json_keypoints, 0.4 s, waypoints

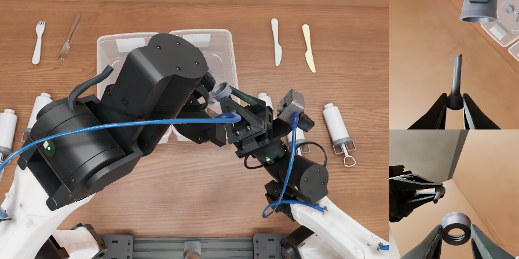R 248 -45 390, 53 63 56, 83 -23 -51, 31. L 274 19 471, 78 -35 -51, -16 68 -72, 18. Camera 22 35 892, 32 -4 -95, -1 -100 4
{"right": {"points": [184.4, -121.1, 321.9, 226.7, -38.9, 402.7, 269.1, -51.0, 376.4]}, "left": {"points": [179.9, 61.3, 532.8, 270.7, 31.7, 457.6, 276.8, 5.9, 484.9]}}

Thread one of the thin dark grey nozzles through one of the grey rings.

{"right": {"points": [185.3, -120.5, 326.3, 220.5, -35.7, 406.6, 259.4, -46.1, 388.5]}, "left": {"points": [180.0, 61.6, 532.7, 271.2, 29.8, 459.8, 276.3, 8.5, 482.2]}}
